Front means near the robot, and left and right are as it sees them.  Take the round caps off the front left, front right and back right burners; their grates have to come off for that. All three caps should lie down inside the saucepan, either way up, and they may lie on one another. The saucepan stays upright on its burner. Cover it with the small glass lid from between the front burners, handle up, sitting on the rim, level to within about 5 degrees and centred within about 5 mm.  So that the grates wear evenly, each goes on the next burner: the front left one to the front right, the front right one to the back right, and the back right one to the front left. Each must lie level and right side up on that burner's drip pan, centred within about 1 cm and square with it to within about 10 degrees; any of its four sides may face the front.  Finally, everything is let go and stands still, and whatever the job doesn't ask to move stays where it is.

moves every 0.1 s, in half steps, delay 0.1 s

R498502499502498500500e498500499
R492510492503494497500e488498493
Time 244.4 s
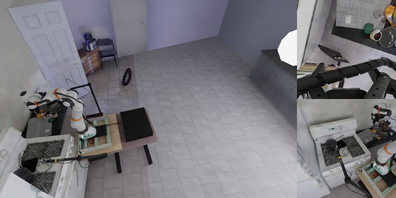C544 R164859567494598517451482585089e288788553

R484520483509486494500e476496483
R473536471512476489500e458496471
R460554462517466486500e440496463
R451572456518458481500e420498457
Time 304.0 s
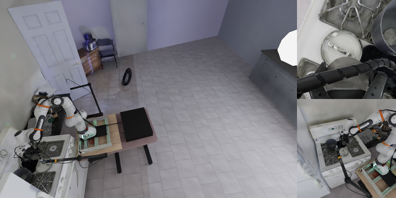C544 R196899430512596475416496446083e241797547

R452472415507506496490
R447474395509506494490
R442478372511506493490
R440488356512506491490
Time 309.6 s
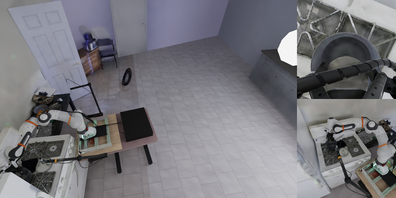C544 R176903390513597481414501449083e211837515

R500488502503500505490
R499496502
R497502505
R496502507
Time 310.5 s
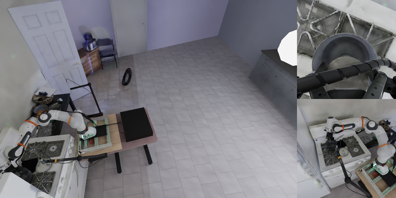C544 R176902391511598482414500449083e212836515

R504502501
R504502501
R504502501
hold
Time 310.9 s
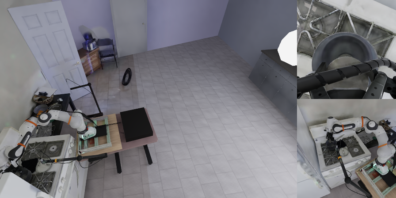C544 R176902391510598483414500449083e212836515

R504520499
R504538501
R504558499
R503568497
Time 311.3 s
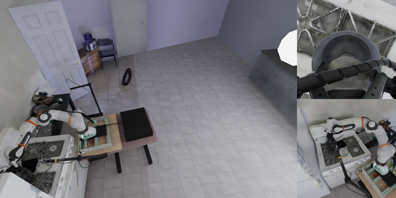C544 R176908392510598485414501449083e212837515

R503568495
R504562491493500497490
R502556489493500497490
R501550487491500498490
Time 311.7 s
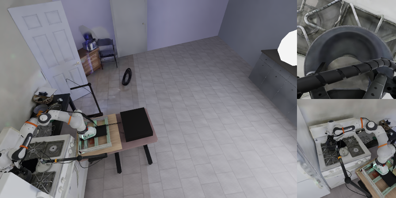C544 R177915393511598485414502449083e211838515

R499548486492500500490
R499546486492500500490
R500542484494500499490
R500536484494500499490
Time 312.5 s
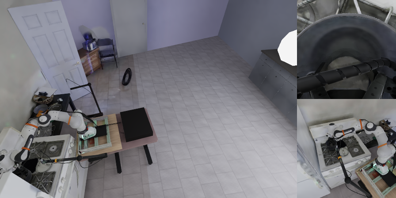C544 R176924393511598485414501449086e209842516

R504510481494500499500
R504512483494500499500
R504512483494500499500
R504512483494500499500
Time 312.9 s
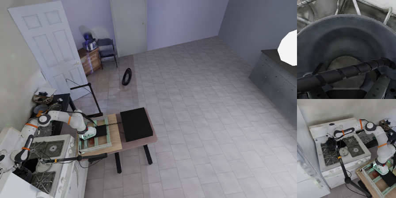C544 R176924393510598484414501449089e209842516

R505512485
R505508487
R504504491
R501498496
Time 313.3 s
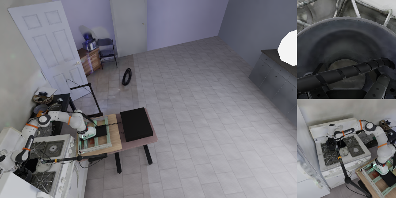C544 R177926391510598482414500449089e209843515

R500496498
R498494500
R497496503
R497498503
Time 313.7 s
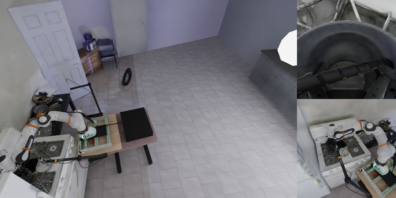C544 R177926391511598481414500449089e208844516

hold
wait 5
R499482502502498500493
R498462500502498500493
R498426500502498500493
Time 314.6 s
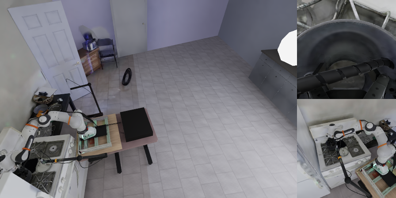C544 R176923391511598481414500449081e209843516

R502398500
R518372498
R534356498500496500500
R585392485499498502505
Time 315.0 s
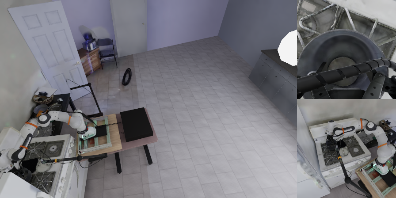C544 R177906388511597479414499450081e211839515

R626436475497498503505
R659494476497500503507
R671532477
R657572495498502500500
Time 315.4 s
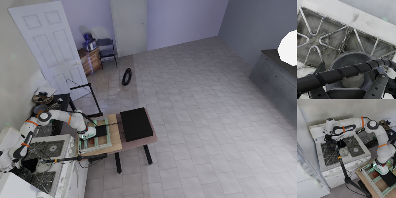C544 R195901382511597477414498449089e213834516

R638594511500502500500
R608608524502502500500
R588614533
R561598531
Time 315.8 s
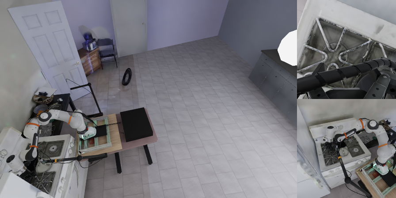C544 R216917383514597478414501449089e212834516

R543582527500502502500
R527560520
R516544515
R510530510
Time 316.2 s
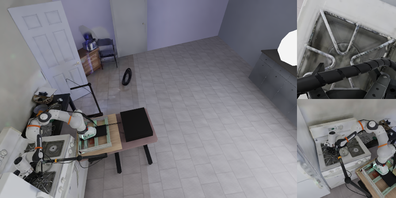C544 R220926386514597479414502450089e212836516

R508522508
R508514506
R507510504
R505508505
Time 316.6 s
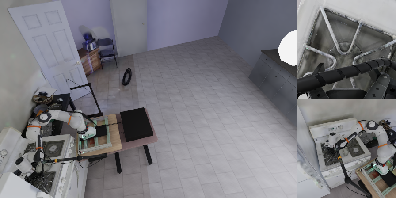C544 R221928386514597479414502450089e211836516

R505506503
R503506503
R503506503
R503506505
R501502506
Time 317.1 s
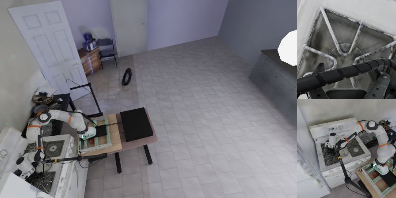C544 R222929386514597478414501450089e211836516

R499498504
R497496503
R495494503
R497496503
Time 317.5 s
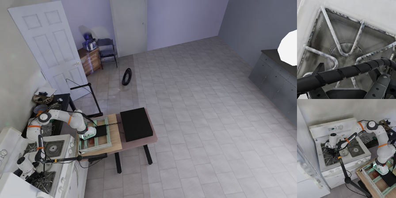C544 R221929387513597478413500450089e211836517

hold
hold
hold
hold
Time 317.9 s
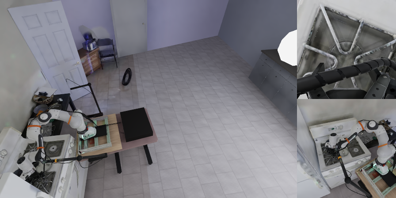C544 R221929387512597478413499450089e212835517

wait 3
R505512495
R506524492
R508532490
R509534488
R509530486
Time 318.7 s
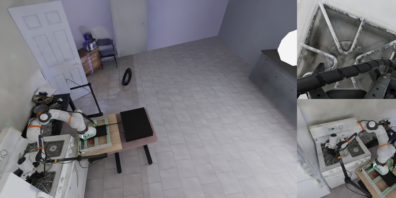C544 R221932387512597479413500450089e212835516

R507524484
R505518485
R503514487
R501512487
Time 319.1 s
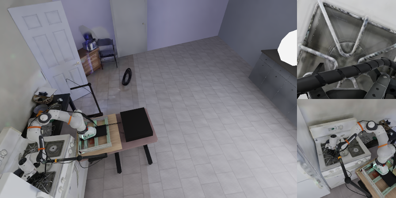C544 R222934387512597479413500450089e212836515

R501510487
R501510487
R501510487
R501510487500500498467
R502506489500500498467
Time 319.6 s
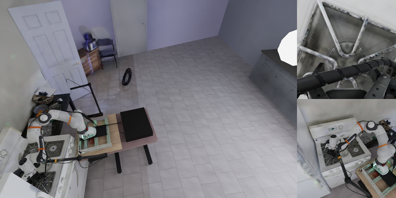C544 R222935386512597478413500450081e212837515

R502502491500500498470
R501498496500500498480
R500498500500500500485
R500498500500500500485
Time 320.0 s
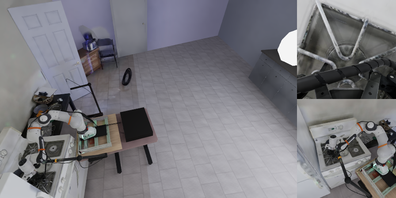C544 R222935385513597478413500450071e212838513

R500498500500500500485
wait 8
R505496497
R508492490
R515490484
R522486481
R529474485500500498490
R531464491498500499490
R528458498
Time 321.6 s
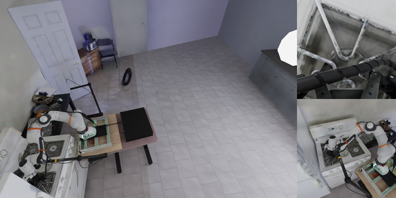C544 R224935383513597478413500451071e212839512

R531456499
R533458503495498497490
R534460506
R525468511
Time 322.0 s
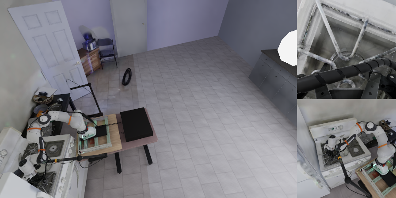C544 R227932381513596476413500450071e212838512

R513476513
R506478515
R503478514
R503480512
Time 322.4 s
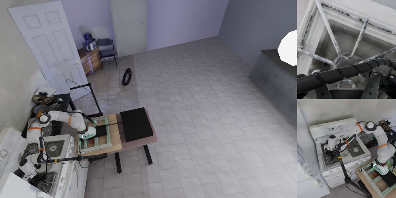C544 R229931382514596476413500450071e212838513

R502484510
R501488506
R502492501
R500496500
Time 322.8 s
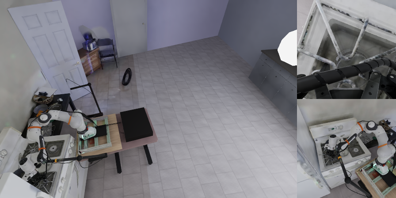C544 R229928383514596476413500450071e212836514

hold
R497504497
R495506497
R495506497
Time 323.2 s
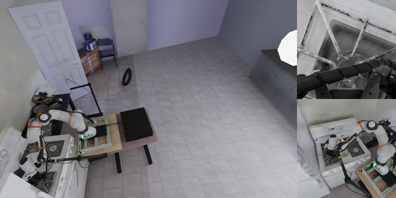C544 R229928383514596476413500450071e213835515

R497504497
R499502496
hold
R501500496
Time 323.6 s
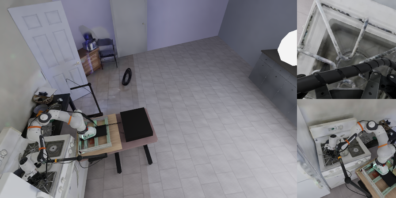C544 R229928384514596475413500451071e213834516

hold
R498486511
R496470526
R494454545498500499490
R494440561496498499490
R492434582
R491432596
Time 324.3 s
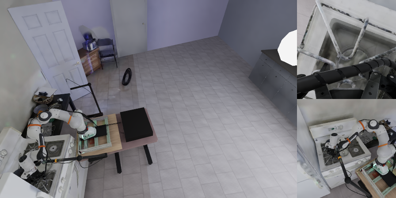C544 R227922388515595474413500452071e212831522

R493436610
R493438619
R488454636503496503490
R483468648505496505490
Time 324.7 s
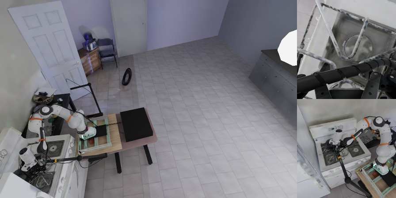C544 R225914406515595474412501452071e213824539

R479480659508496506490
R476484662508496506490
R475482660505494505490
R472480656501494506490
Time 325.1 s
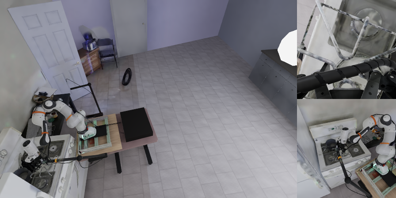C544 R222915427514597478412502452071e216820556

R469476651499494504490
R468472647497494503490
R467466641493494504490
R468462637490494502490
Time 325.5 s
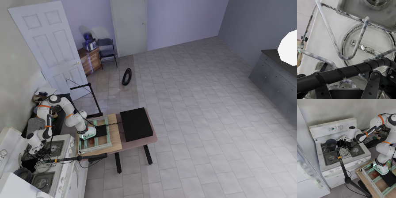C544 R217917454513598483412503452071e224819579

R467458633488494501490
R465456631486494501490
R463462624484494504490
R461468618485494506490
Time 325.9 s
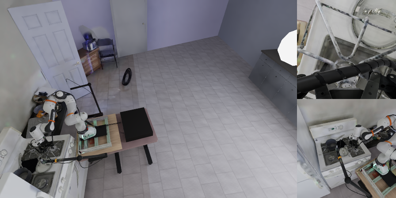C544 R213918474515598484412506452071e234822595

R467494579485494507490
R473516543486494509490
R479526509486494509490
R481530488486494509490
